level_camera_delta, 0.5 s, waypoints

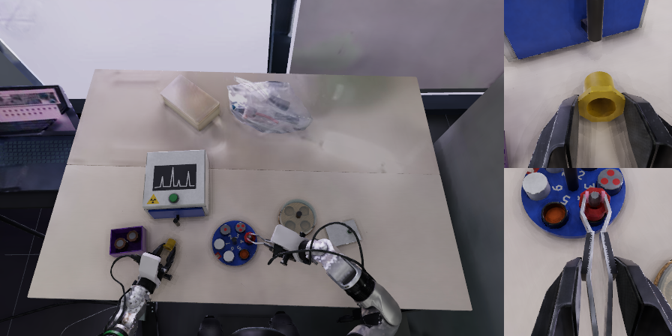R 65 920 208, -64 71 28, 40 1 91, 23. L -236 967 211, 32 32 89, 94 -1 -33, 30. Camera 985, 0 90 43, 100 0 0

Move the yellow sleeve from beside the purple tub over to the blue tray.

R500500500500500500499 L507475498497505503470
